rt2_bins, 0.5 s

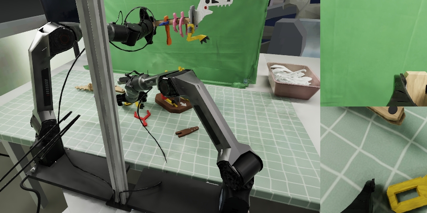R 393 185 12, 55 38 -74, 57 -82 0, 89. L 535 112 353, 100 -2 -1, 1 18 98, 24. Camera -390 -207 531, 81 25 -54, 29 -96 0

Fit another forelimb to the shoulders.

0 129 129 129 129 128 129 170 128 128 128 128 128 128 255
